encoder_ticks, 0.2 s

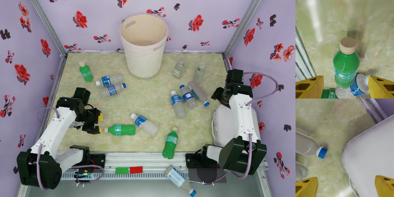R joints -13 70 63 -60 10 20, 257 -397 171, 32 -26 -91, -58 -81 3, 66. L joints -8 62 48 -72 20 -101, 153 227 115, 1 -35 -94, 100 4 0, 50. Camera -165 0 946, 49 -1 -87, -1 -100 1
1899,2844,2763,1363,2163,2273,66,1958,2751,2590,1227,2276,899,50

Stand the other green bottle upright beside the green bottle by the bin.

1897,2843,2763,1370,2149,2276,66,1958,2752,2590,1227,2276,899,49
